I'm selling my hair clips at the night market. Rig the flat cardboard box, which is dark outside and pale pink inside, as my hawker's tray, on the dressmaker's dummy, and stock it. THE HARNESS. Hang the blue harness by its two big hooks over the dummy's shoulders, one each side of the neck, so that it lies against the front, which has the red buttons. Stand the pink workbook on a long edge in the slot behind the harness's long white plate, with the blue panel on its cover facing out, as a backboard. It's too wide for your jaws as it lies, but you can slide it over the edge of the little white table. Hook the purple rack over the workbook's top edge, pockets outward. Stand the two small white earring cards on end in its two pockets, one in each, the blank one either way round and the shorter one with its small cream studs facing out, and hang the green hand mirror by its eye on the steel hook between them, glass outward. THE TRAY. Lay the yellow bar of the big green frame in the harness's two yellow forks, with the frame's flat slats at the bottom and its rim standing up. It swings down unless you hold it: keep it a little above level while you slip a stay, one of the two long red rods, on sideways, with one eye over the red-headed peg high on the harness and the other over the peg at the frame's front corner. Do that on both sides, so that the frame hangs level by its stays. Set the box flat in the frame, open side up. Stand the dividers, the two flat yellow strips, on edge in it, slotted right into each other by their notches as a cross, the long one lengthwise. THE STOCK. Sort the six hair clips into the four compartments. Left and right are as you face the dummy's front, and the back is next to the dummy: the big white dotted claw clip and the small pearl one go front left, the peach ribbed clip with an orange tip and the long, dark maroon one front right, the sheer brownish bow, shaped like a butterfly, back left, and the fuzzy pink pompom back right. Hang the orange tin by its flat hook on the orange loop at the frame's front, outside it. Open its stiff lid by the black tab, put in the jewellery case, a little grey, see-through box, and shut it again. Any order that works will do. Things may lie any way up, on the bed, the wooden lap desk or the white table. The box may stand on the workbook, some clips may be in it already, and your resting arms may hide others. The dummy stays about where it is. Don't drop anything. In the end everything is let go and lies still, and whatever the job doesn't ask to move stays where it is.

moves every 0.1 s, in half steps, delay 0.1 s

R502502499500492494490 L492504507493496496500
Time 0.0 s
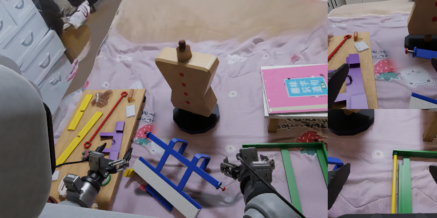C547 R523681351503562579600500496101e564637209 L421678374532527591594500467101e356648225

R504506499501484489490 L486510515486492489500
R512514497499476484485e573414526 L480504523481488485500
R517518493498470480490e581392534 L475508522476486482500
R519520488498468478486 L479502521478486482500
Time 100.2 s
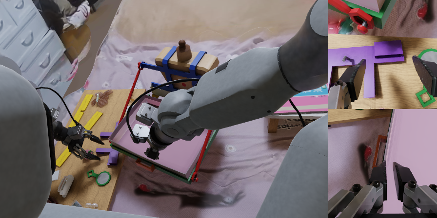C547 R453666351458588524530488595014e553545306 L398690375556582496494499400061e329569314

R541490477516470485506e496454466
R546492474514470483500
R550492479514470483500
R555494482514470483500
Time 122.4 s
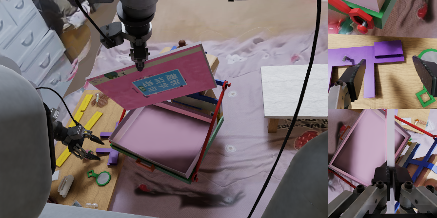C547 R464597373475592529499470595008e539515282 L398690375556582496494499400061e329569314

R500514550495522510493e471496521
R513516550498522507493
R512522563495528512493
R516524556494522508493e479508529
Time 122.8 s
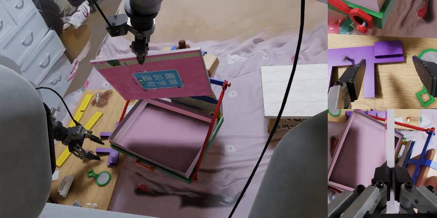C547 R464601384472591529519476595008e535517288 L398690375556582496494499400061e329569314

R517526551495522506493e474504524
R524526560495528506493
R528530559495526506493
R526532553497522505493
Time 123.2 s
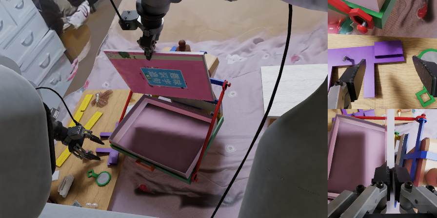C547 R467607395472591530536481591008e532519294 L398690375556582496494499400061e329569314

R527530548497520505493e478510523
R527530542497518503493e473504521
R525522536498516501493
R515512523498510501493
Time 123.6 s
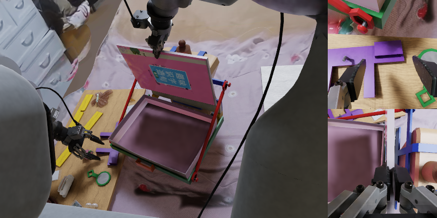C547 R471613403473591531549485586008e529522299 L398690375556582496494499400061e329569314

R512506519
R513504521
R515506523e486502508
R510506520e483500507
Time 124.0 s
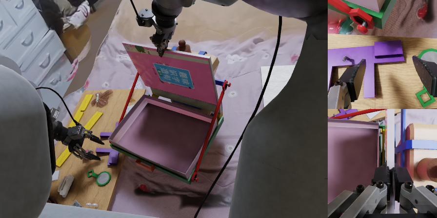C547 R474615407474592530551486585008e528523302 L398690375556582496494499400061e329569314

R511504517
R511502517
R511504516
R508504514
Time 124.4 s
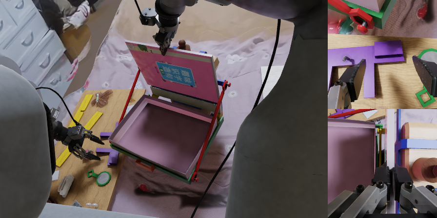C547 R476616409474592530551486585008e526524303 L398690375556582496494499400061e329569314

R505500509
R502500506
R501498504
R501498504
R501498504
R501498504
R501498504
R501500504
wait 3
R502506508500504500493
R502512514
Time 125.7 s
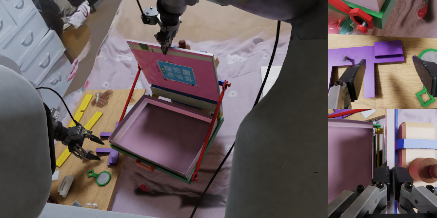C547 R476616411474591531552486584008e526525305 L398690375556582496494499400061e329569314

R506520513496502501493
R507526510493502504493
R510528512493502504493
R508528512495500504493
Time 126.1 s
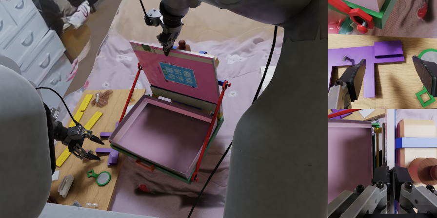C547 R477620413472592528553490584008e526529308 L398690375556582496494499400061e329569314

R507532510494500502493
R511536509494500502493
R507526510
R509522508496500501493
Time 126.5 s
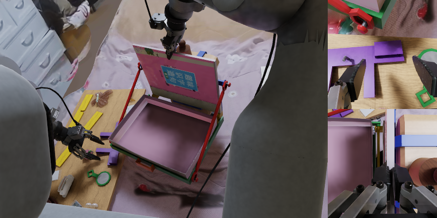C547 R478626415470592525553494585008e526533312 L398690375556582496494499400061e329569314

R508516506
R506510505
R506510505498502501493
R506512507
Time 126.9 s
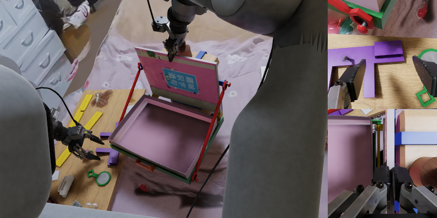C547 R478628416470592523553496585008e526535314 L398690375556582496494499400061e329569314

R506516507496500501493
R508516506
R507510504
R503502503
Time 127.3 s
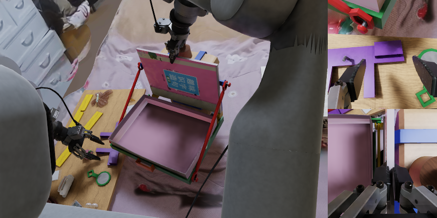C547 R479631416469593522553498585008e525537316 L398690375556582496494499400061e329569314

R503500503
R503500503
R505500503
R504500501
R504500501
R504500501
R504500501
R504500501
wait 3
R502498501500502500514 L514520498
R502498501500502500512 L526540496
R498500499501500502509 L529544491
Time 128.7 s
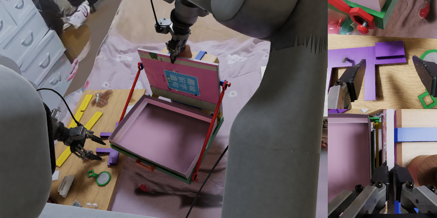C547 R480631417470593523554497584017e526537315 L400694375556582497494500400061e331569317

R492502494 L523538493498498501500
R497484488 L522534498
R502464485 L522534498
R506456484 L514520498500500500460
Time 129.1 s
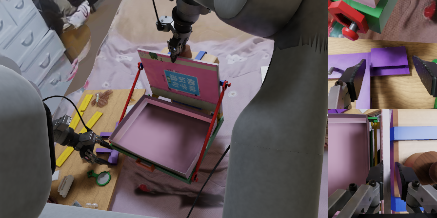C547 R481628417470592523554496584018e526536314 L405700374556583496495499400061e334571321

R508458483 L504506499500500500460
R500478485 L501482502500500500460
R493496492 L499468502500500500460
R489506491 L501464502500500500460
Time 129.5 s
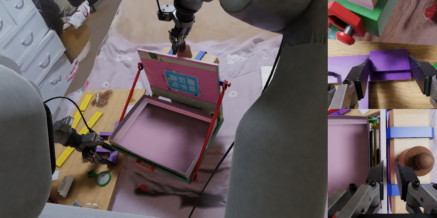C547 R484621416470592524554496584018e527533311 L406699374556583496495499400051e334571322

R489506491 L502478499
R489506491 L502482499
R489506491 L501482498
R489506491 L499482498
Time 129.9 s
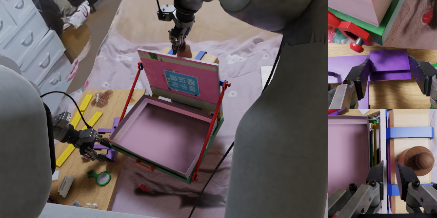C547 R484621416470592524554496584018e527533311 L406695375556583496495499400051e333569320

R492506494 L501484498
R494506495 L499484498
R497504497 L502484499
R498502499 L500486500
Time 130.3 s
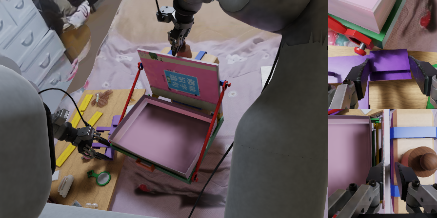C547 R483622415469592523553497584018e527533312 L406692375556583496495499400051e332568318

L501494498
hold
hold
hold
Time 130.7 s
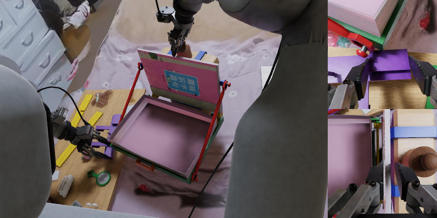C547 R483622415469592523553497584018e528533311 L406691374556583496495499400051e331567317

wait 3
R525490495 L482488497507508502490
R553482488 L467478495512516507490
R576478488 L464470498513516509490
R573480487 L468468499513518509490
R573482485 L468468499515518508490
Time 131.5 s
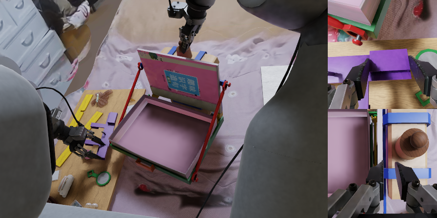C547 R493619413468592522553498585018e532532309 L399687374551586497484506401051e329566312

R548488492 L482478501509510503490
R548492492 L486478502507510504490
R561492486 L475476501511516507490
R580488487 L474470504515518508490
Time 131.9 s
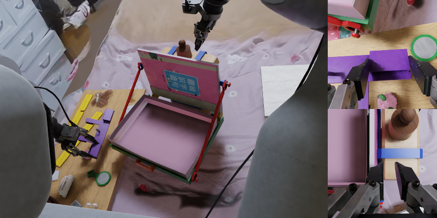C547 R506617410468592522553498585018e537531305 L393682374545589499472513405051e326565306

R550492492 L484480503510512505490
R548494494 L490478503509512503490
R563498488 L483476505512516507490
R582498488 L482470510515516508490
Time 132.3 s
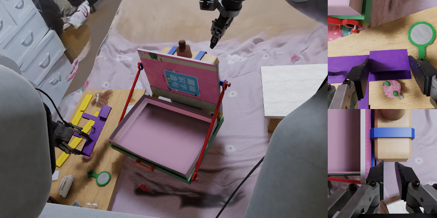C547 R515616408468592522553498585018e541531303 L389678374541591502463518409051e324565302

R552496493 L492480507510510505490
R548500492 L493480506509512503490
R561506488 L490478507512516507490
R580508487 L489472512515518508490
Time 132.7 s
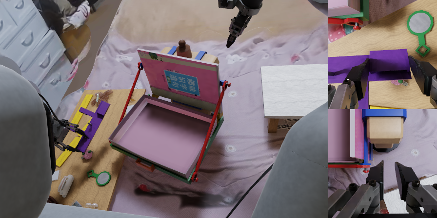C547 R526616406468592522553498585018e546532301 L386674376537593506453524415051e322565298

R552506491 L496480507509512503490
R550510492 L497480509510512505490
R559514489 L493476512513518509490
R575520486 L498470515515518508490
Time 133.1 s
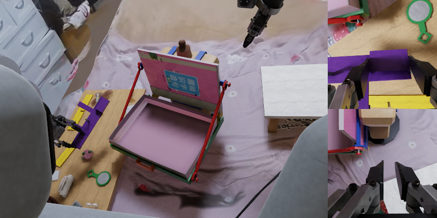C547 R538618404468592522553497585018e550534299 L385670378533594510443528423051e321565296

R567520486 L502466522517522509490
R563520488 L507462525522526510490
R539512492 L513456531524528512490
R516504499 L522456531524528512490
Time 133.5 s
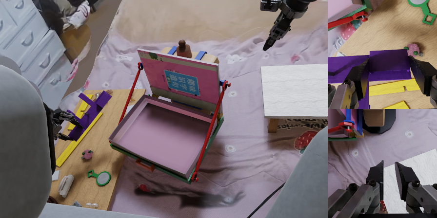C547 R550621401468592523553497585018e555538298 L384663383528594518429533438051e321563295

L529456533524528512490
L535458533524530512490
L542460536524530512490
L548462534522528512490
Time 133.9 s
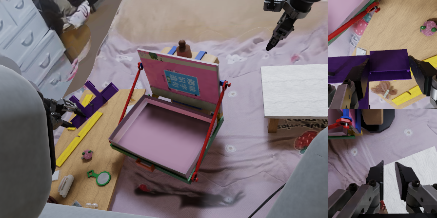C547 R551622401469592523553497584018e555538298 L390655390524592529415535460051e323559296

L555464532522528512490
L560466532522528510490
L539480518512518507490
L539482518512516507490
